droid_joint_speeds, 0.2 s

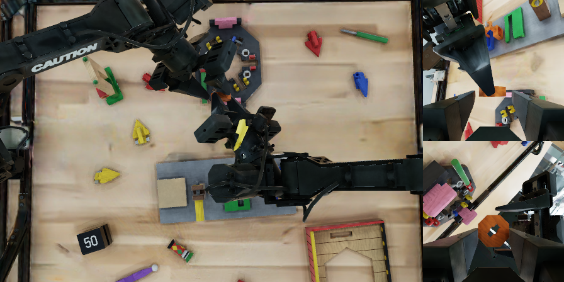R joints 4 113 66 2 60 93, 119 -2 131, 84 41 -36, -1 67 74, 36. L joints 33 118 89 -43 47 -57, 132 13 137, -50 -59 -64, -5 75 -66, 50. Camera 3 -4 870, 5 3 -100, 0 -100 -3

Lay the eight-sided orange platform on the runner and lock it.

[0.00, 0.00, 0.00, 0.00, 0.00, 0.00, 1.00, -0.04, 0.02, -0.02, 0.08, -0.01, -0.05, 0.39]
